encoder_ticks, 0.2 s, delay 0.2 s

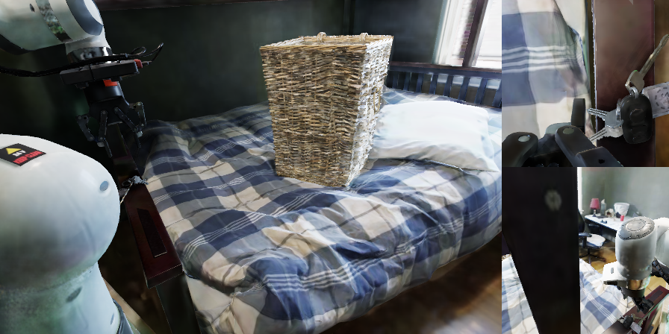R joints 19 -9 35 -134 -2 111 -15, 255 321 321, -7 -29 -96, -93 37 -4, 62. Camera 8 -304 552, 65 61 -45, 65 -76 -9
2260,1943,2451,519,2030,3314,1881,62

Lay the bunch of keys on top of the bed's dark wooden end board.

2259,1938,2450,525,2044,3299,1865,62
